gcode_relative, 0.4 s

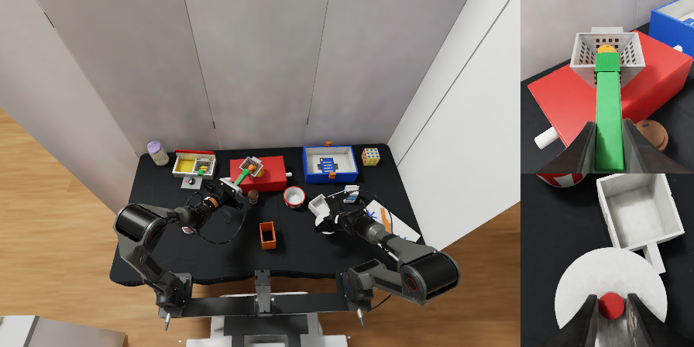R 206 -241 93, 38 13 -92, 33 -94 0, 17. L 340 101 149, 75 -49 -43, -58 -81 -7, 18. Camera -199 -4 1042, 55 1 -83, -3 -100 -3

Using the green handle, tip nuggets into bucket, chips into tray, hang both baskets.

T1 G91 G1 X0.0 Y0.0 Z0.0 A0.0 B0.0 C0.0 S0.0
T2 G91 G1 X-9.3 Y-45.8 Z4.6 A3.1 B-0.3 C-6.4 S0.0
